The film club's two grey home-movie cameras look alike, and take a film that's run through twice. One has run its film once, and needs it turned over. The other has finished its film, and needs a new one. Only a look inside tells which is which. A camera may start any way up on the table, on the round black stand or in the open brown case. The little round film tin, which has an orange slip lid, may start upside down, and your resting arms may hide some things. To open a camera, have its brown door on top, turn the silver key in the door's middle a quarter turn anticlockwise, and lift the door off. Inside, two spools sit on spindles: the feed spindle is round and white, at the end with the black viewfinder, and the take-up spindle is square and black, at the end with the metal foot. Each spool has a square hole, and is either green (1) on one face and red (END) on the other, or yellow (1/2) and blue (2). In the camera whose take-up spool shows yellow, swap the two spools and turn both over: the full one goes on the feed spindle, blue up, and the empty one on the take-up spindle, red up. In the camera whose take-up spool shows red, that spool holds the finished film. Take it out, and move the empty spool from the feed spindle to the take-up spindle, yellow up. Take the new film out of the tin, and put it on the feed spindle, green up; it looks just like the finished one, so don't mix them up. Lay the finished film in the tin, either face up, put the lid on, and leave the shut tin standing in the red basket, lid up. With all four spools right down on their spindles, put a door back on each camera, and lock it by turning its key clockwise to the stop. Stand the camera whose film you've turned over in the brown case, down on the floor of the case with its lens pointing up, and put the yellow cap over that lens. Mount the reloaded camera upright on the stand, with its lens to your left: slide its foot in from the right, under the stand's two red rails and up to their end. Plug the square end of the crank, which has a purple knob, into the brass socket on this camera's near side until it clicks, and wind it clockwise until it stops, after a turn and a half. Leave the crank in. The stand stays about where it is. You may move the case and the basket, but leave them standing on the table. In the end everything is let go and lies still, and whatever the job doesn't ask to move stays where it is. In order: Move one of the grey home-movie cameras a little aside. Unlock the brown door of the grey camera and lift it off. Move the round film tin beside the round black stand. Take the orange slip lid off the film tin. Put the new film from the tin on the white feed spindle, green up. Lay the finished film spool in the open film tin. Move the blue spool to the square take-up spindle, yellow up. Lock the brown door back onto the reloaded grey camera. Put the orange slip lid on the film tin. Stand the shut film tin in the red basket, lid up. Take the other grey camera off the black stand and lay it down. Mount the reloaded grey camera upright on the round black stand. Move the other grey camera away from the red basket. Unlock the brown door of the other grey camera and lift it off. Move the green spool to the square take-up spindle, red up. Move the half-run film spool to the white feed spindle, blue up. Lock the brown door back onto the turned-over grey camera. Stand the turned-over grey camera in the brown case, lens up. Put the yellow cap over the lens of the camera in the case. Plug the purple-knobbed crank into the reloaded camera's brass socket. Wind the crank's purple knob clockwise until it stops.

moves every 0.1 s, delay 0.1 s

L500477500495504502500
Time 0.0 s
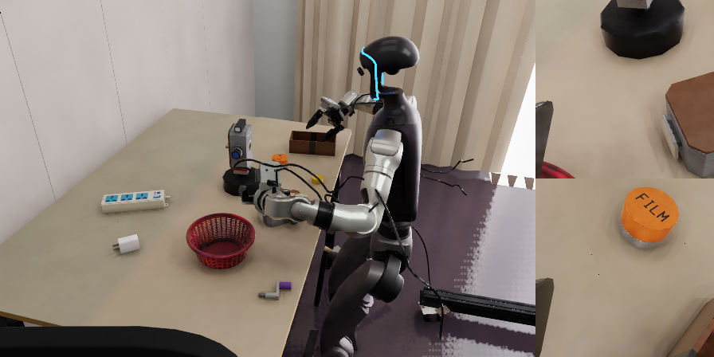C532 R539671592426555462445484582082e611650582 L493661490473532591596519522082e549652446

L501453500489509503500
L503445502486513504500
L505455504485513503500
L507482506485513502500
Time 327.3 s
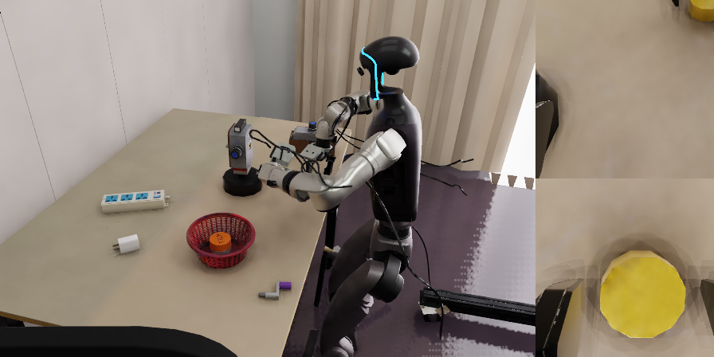C532 R539694556487597481419501559054e576638587 L511673528522551583591520464081e531641456

R502502500
R502502500
hold
hold
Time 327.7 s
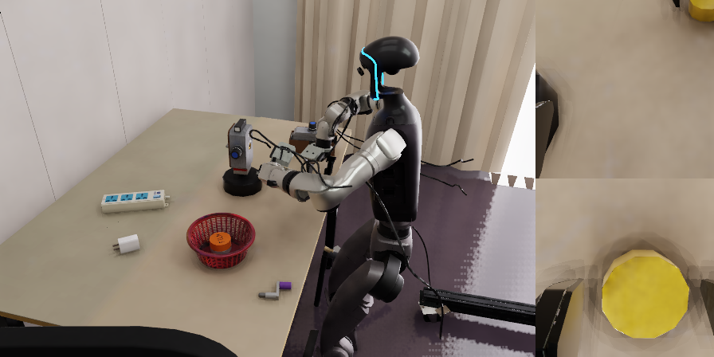C532 R540694556487597481419501559054e576638587 L511673528522551583591520464081e531641456

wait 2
R500500500500499500460
R500500500500499500460
R499499500500499500460
R499499501500500500465
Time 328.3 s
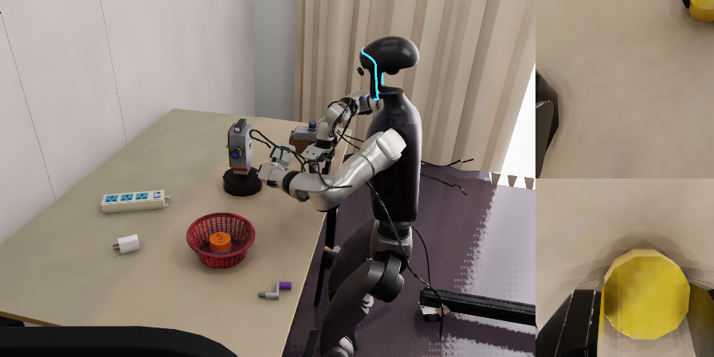C532 R540694556487597481419501558036e576638587 L511673528522551583591520464081e531641456

R499499501500500500465
R499499501500500500465
hold
hold
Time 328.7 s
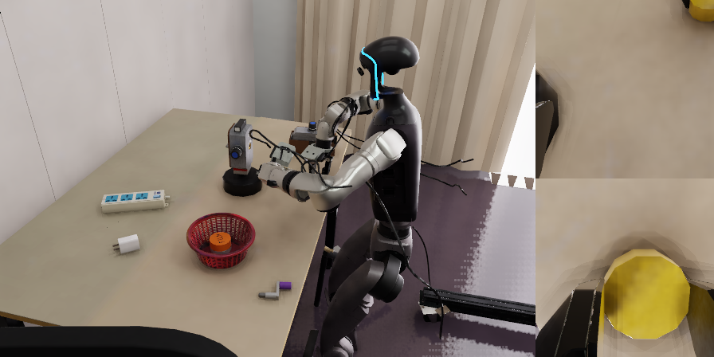C532 R540694556488597480419501558036e576638587 L511673528522551583591520464081e531641456

R499498501
R500496500
R500484501
R500474502500501500490
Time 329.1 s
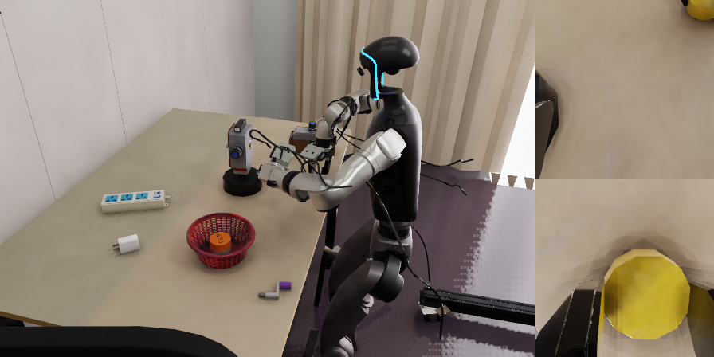C532 R539693556487597481419500558036e576635587 L511673528522551583591520464081e531641456

R496466517501508498490
R492467532502515496490
R491472540501519496490
R493478539501518497490
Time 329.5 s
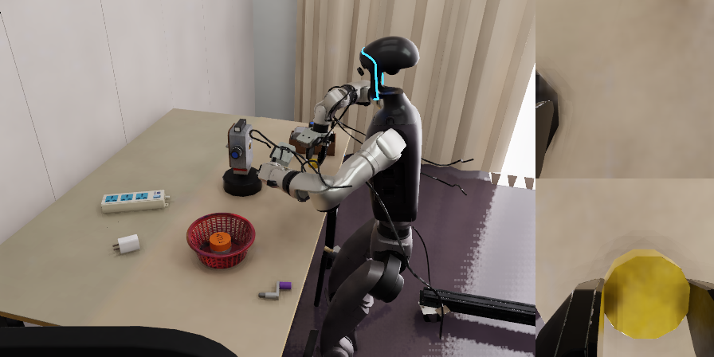C532 R536680565486598486427499568036e577629589 L511673528522551583591520464081e531641456

R495483537500517498490
R495489524501510499490
R497489525500511499490
R497487529500512500490
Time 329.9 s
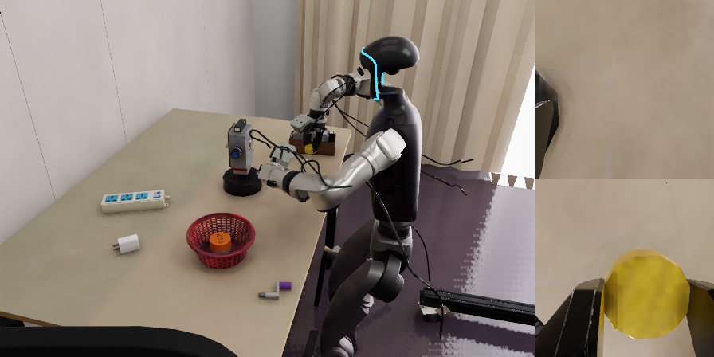C532 R535676575487598488438501579036e579623589 L511673528522551583591520464081e531641456

R497483537501516501490
R499483539501517501490
R501483539500517502490
R502484538500516502490
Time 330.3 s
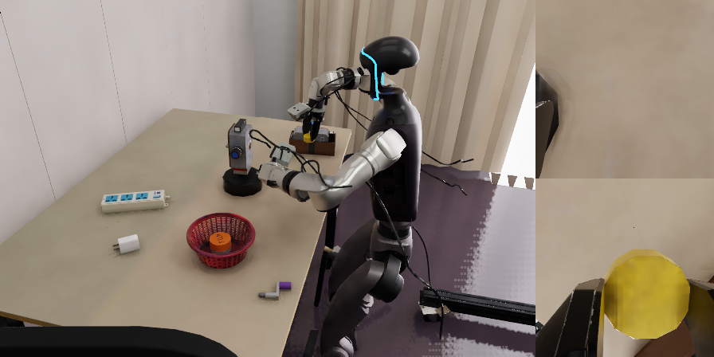C532 R534670588483598492455499589036e581620590 L511673528522551583591520464081e531641456

R504484538499516503490
R506485538499517503490
R508486536499516503490
R508489530499514503490
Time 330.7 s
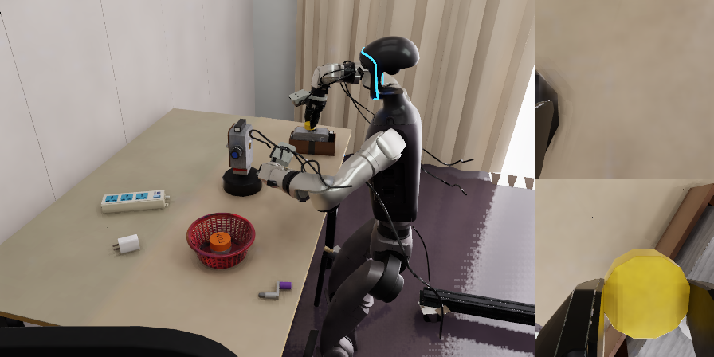C532 R536665599479598495471499596036e584618590 L511673528522551583591520464081e531641456

R508492525499512503490
R508495521499510503490
R507496517499508502490
R506497514500507502490
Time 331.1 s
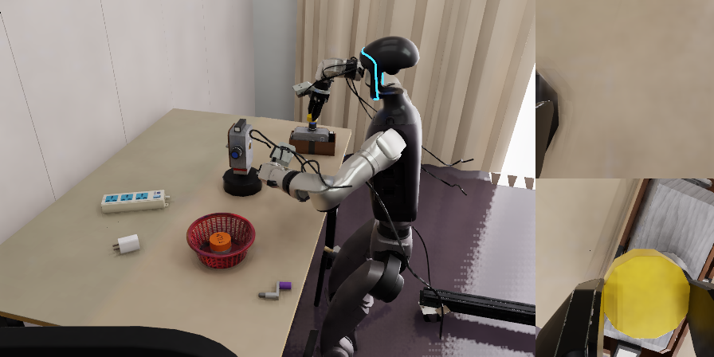C532 R539662608475597497485499599036e586617590 L511673528522551583591520464081e531641456

R505498511500506502490
R504498509500505501490
R502502505499503501490
R501506502
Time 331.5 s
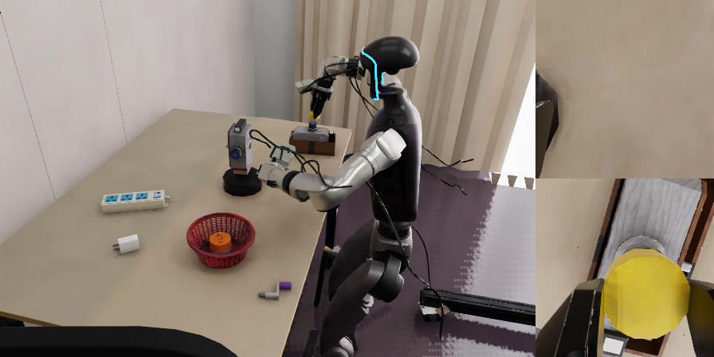C532 R540661611474596499490499599036e587617590 L511673528522551583591520464081e531641456

R500509500
R499506500
R498503500
R498501499
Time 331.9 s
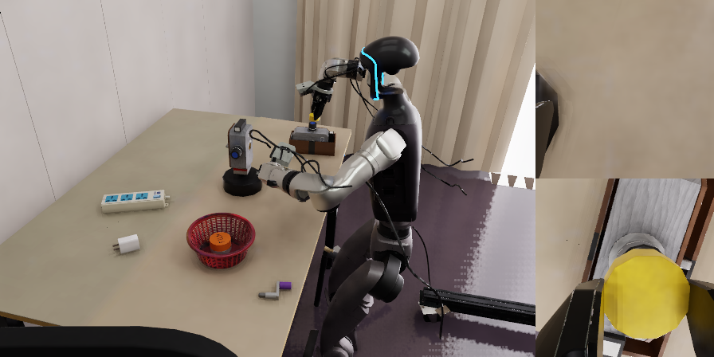C532 R540664611474597499490499599036e587617590 L511673528522551583591520464081e531641456

hold
hold
hold
hold
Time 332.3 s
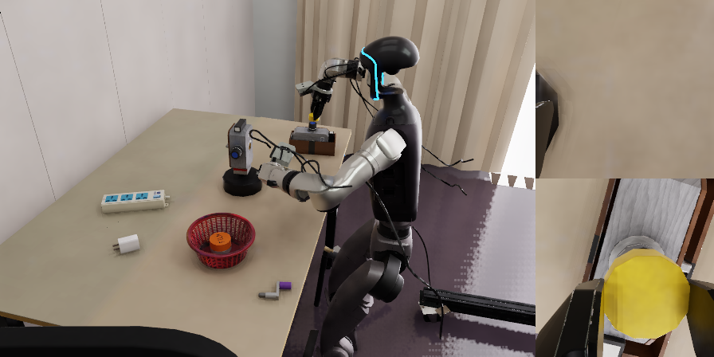C532 R540664611474596498490499599036e587617590 L511673528522551583591520464081e531641456

hold
hold
R499502502500501499490
R497504504499501498490
R498504504
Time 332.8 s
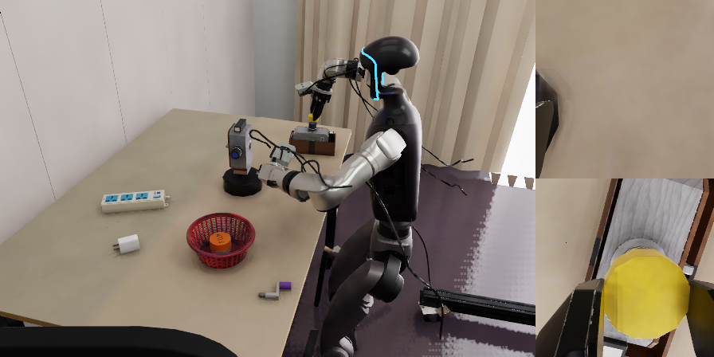C532 R539665611474597497491501600036e586618590 L511673528522551583591520464081e531641456

R500504504
R501505502
R500505500501499499490
R499504499
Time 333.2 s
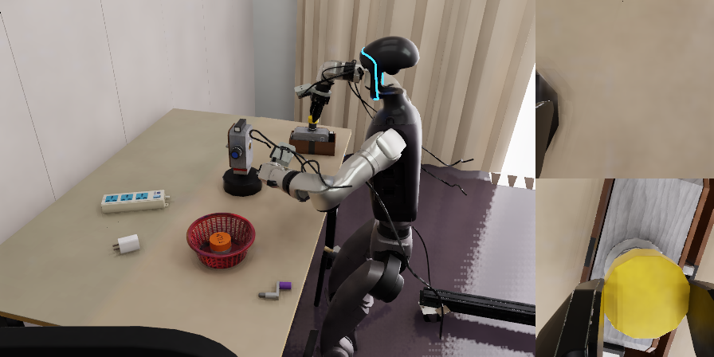C532 R540667612476597498492500600036e585619590 L511673528522551583591520464081e531641456

R499505499
R500505500
R500504500
R500503500
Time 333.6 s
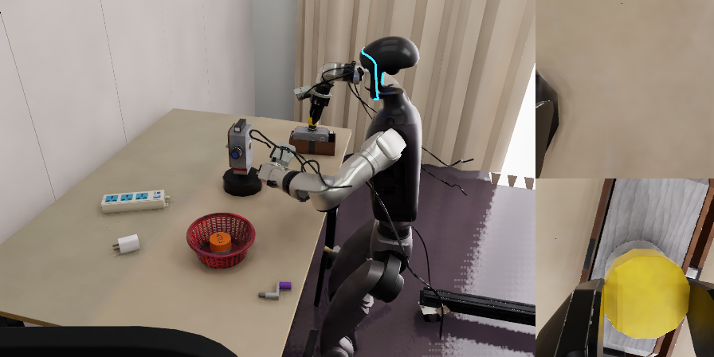C532 R539668612476597498491500600036e585619590 L511673528522551583591520464081e531641456

hold
hold
hold
R500503500
R500506500
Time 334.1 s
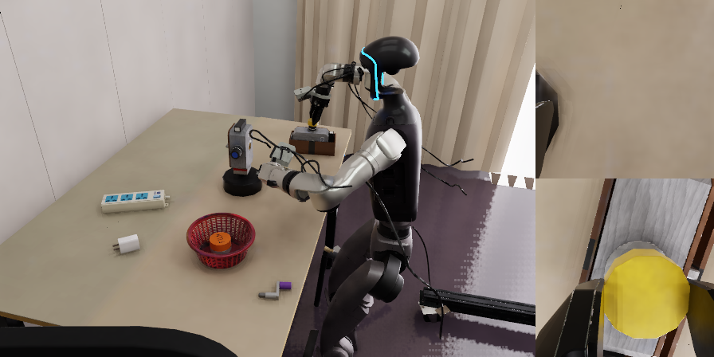C532 R539669612476597498491500600036e585620590 L511673528522551583591520464081e531641456

R500506500
R500506500
R500507500
R500507500
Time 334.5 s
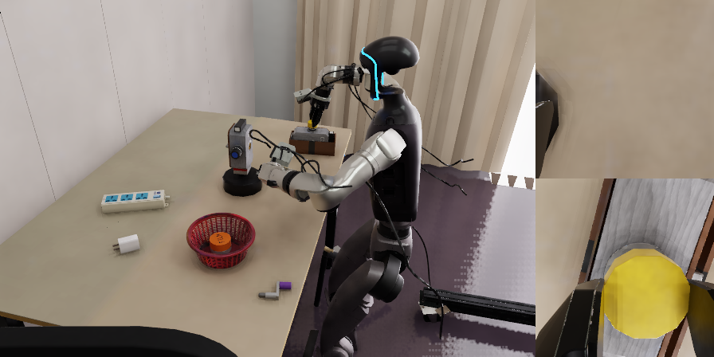C532 R539670612475597498491500600036e585620590 L511673528522551583591520464081e531641456

R501507500
R500500500500500500490
hold
hold
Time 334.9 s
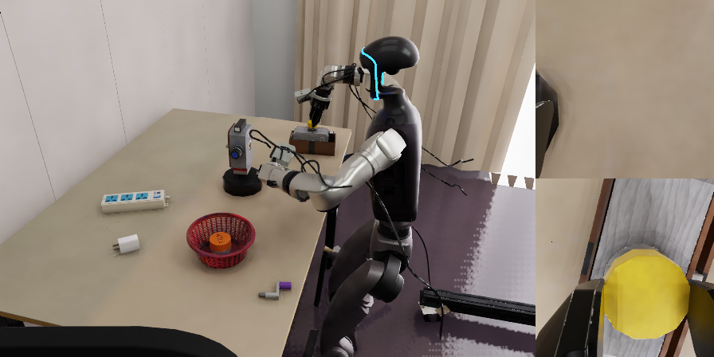C532 R539670612474597497492500600036e586621590 L511673528522551583591520464081e531641456

hold
R500501500500500500519 L500502485496505504463
R500501500500500500519 L498504470492509509463
R500500500500500500517 L498504472493508509476
R500498500 L499504471492508509495
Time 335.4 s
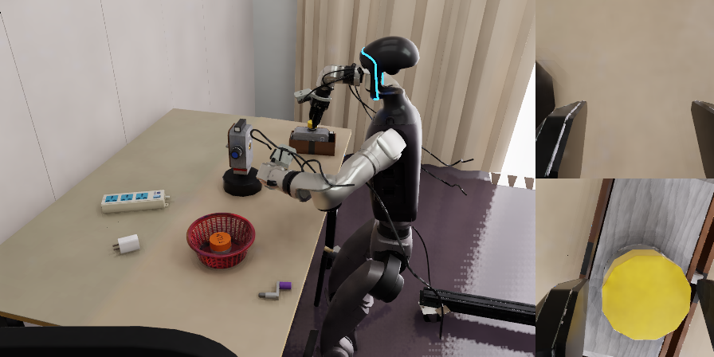C532 R539671612475597498491500600053e585621590 L511674521523558578587524457045e532639454

R501497500 L499504467491510510500
R500497500 L498503471493507509500
R504485500 L498504471493508509500
R507473501 L498504466491510510500
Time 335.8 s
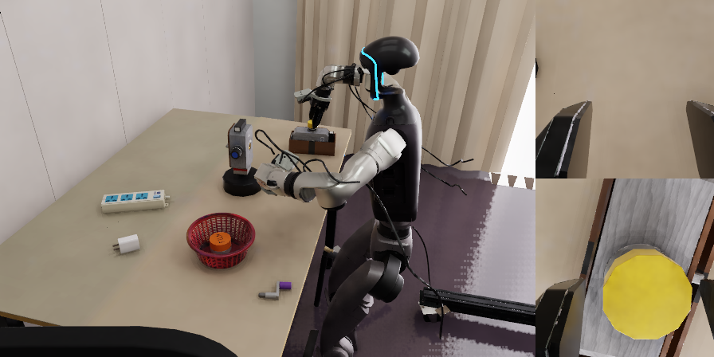C532 R539670611475597497491501600053e586620590 L511675511524566571580528446045e534635451

R507475502 L497503471492508509500
R506488503 L497504469492508510500
R504497502 L498505465491509510500
R502498502 L497504471492508509500
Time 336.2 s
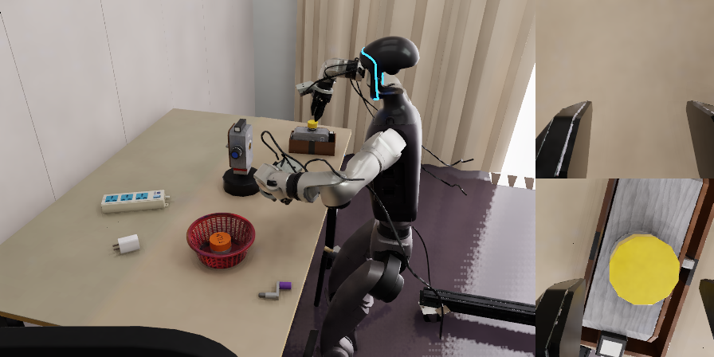C532 R541664611475597497491501600053e587617590 L510676500523576561570531435045e536633448

R501498502 L497503470492509509500
R501498502 L497504465491509510500
R501498502 L497503469492507509500
R501498502 L498504468492508509500
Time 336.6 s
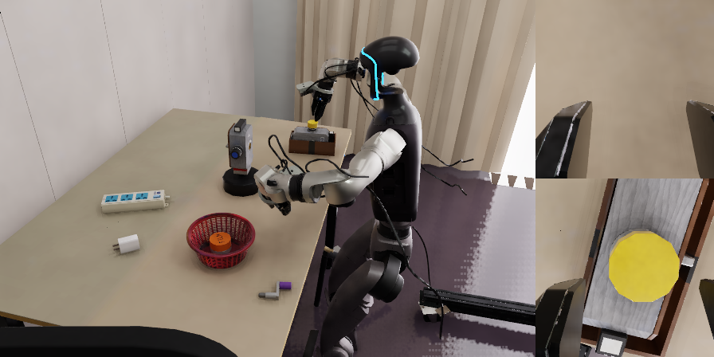C532 R541664611475597497491501600053e587617590 L509677489519584551559532426045e538631447

R500498502 L497505464491509510500
L497504469492507508500
L497504467491508509500
L497504463490509511500
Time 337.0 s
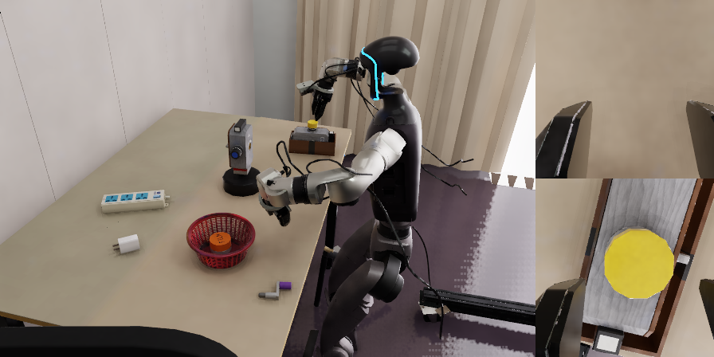C532 R541663612475597498492500600053e587617590 L508678481516589543549531418045e539629445

L498504468492507509500
L498504468492508509500
L497504464491509510500
L498503468492507508500
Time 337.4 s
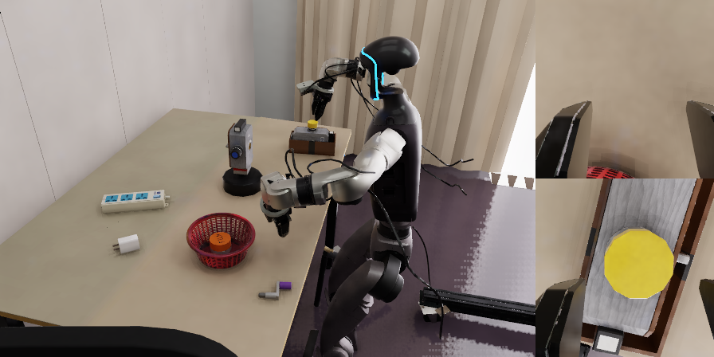C532 R541663612475597498492500600053e587617590 L507680470509594533536528411045e541628444

L498503466491507509500
L497504462490508510500
L498503466491506508500e506504496
L497502466491507509500e506506496
